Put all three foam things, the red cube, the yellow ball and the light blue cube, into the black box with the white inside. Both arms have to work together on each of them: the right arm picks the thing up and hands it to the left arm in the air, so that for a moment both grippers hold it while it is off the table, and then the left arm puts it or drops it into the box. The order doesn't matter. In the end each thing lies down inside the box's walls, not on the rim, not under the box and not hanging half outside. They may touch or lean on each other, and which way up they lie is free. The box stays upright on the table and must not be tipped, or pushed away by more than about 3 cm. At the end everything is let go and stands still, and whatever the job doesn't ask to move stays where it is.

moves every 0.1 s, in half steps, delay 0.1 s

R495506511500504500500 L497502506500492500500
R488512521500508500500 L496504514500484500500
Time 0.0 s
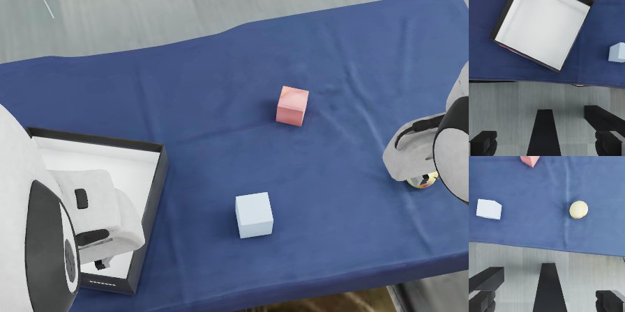C559 R565658341500600499596500528078e600571232 L449656307502600500596498528078e479571196

R470532553500516500500 L488508533500468500500
R451552583500522500500 L484514551500456500500
R431576615498524500500 L478522572498448500500
R417594638494526499500 L477530586498446500500
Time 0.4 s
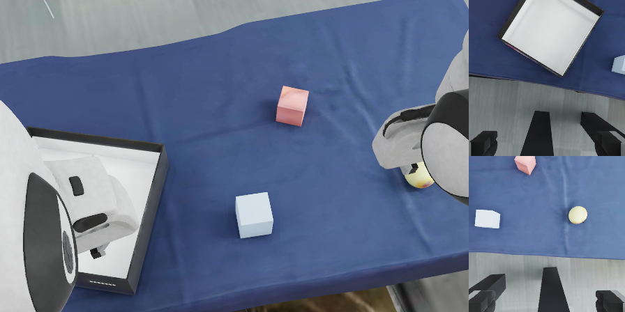C559 R561661348500600503598500520078e596568242 L447656311501600502590498544078e479569201

R411606653492528499500 L473534596496444498500
R408614661492528499500 L473536602496444498500
R408618663494528501500 L471534603496442498500
R410620663494528499500 L471534603496442498500
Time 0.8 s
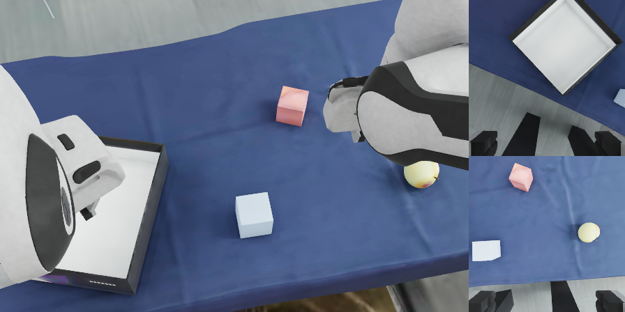C559 R549674368500600501600500507078e587566269 L443660323500600502574499567078e477566215

R412620661496528500500 L471534603498442498500
R414620662496528498500 L471534603498444498500
R414622658498528498500 L471534601498444498500
R415626654498528498500 L471534601498444498500
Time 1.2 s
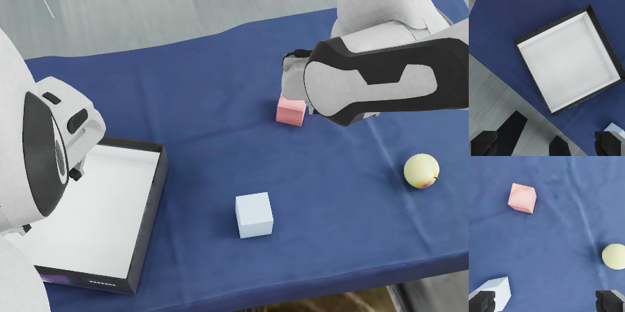C559 R537688389499600499600501493078e578574296 L439663336500600501553499585078e472565230

R421624638500526498500 L471532597498444500500
R430620625500526496500 L470532593498444500500
R447608601502522496500 L473528582498444502500
R461596582502518496500 L474526570498444502500
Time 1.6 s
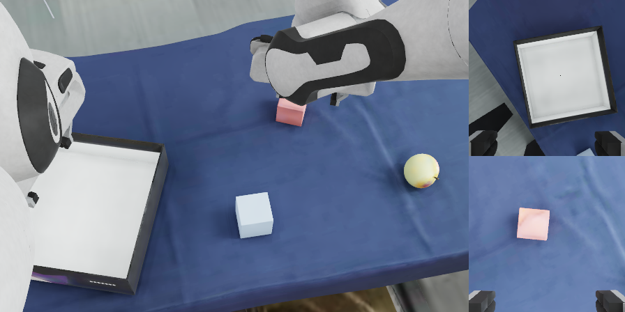C559 R527704405499600498598501480078e571587315 L436667348502600501527498596078e467566242

R473574559502512496500 L480522552498452504500
R483556542502508496500 L486516539498460504500
R491536529504504496500 L489512525498474504500
R496520520 L492508517498486504500
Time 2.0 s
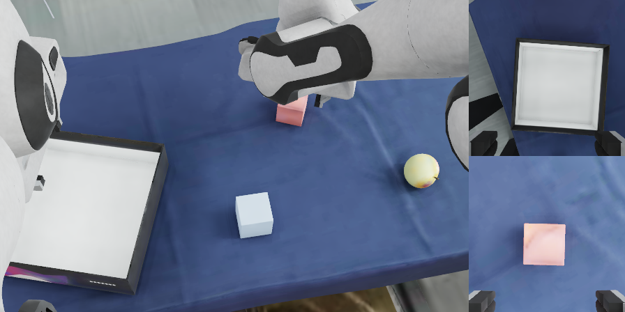C559 R524713411499600498597501476078e567595322 L434669354501600501506499600078e464568249

R496512514 L495506510498492504500
R499510512 L497506506
R499510510 L498506504
R499512508 L498506504
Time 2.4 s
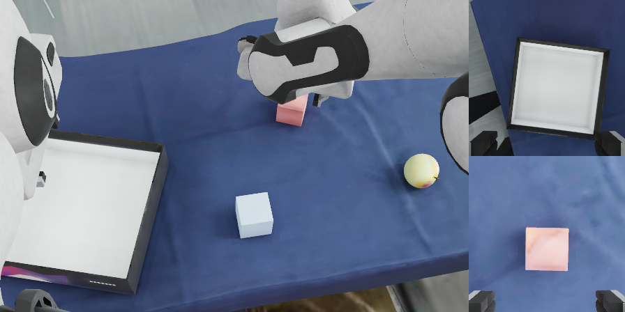C559 R524713411499600498597501475078e567596323 L433669355501600501503499600078e463568250

R499512506 L498506504
R498510504 L498504504
R500506504
hold
